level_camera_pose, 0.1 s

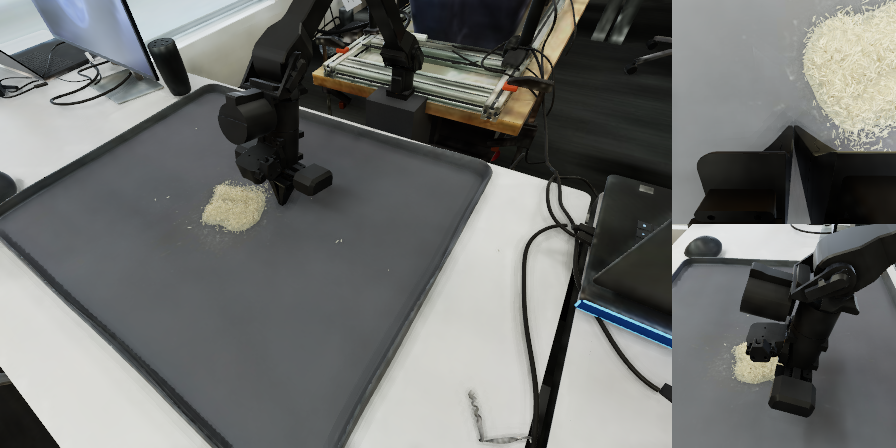R -133 441 458, -16 97 -19, -80 -1 61, 0. Camera 457, -6 75 66, 100 7 0
R467610364484597481420499561000

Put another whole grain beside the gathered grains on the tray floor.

R467611364485597481420500560000
